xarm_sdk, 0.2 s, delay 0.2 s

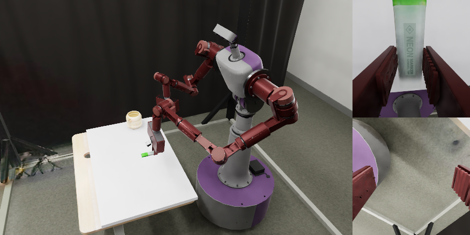R 386 -342 45, -4 5 -100, 58 -81 -7, 69. L 608 49 125, 4 -15 -99, 1 -99 15, 23. Camera 917 1186 1155, -30 -77 -56, -93 36 0
right.set_servo_cartesian([386.0, -342.4, 44.7, -176.2, 0.2, 35.4])
right.set_gripper_position(641)
left.set_servo_cartesian([608.2, 49.2, 125.5, 171.1, -2.2, 0.7])
left.set_gripper_position(209)

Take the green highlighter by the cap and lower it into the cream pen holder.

right.set_servo_cartesian([454.4, -251.7, 103.4, -172.5, -15.6, 22.7])
right.set_gripper_position(442)
left.set_servo_cartesian([617.0, 64.8, 155.0, 164.3, -14.0, -26.1])
left.set_gripper_position(104)
